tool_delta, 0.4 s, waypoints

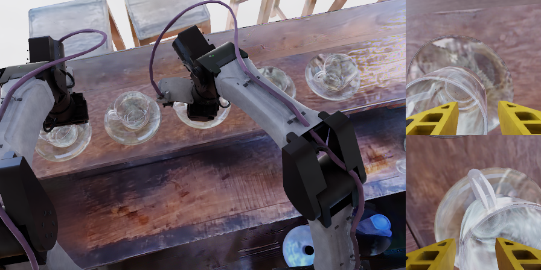R -10 730 362, -17 97 17, 3 -16 99, 33. L -309 726 326, -19 97 15, 96 15 22, 34. Camera 940, 0 93 36, 100 0 0

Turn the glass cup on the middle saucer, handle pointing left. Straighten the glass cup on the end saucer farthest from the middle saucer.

R497498460502498500508 L493498466500497501508
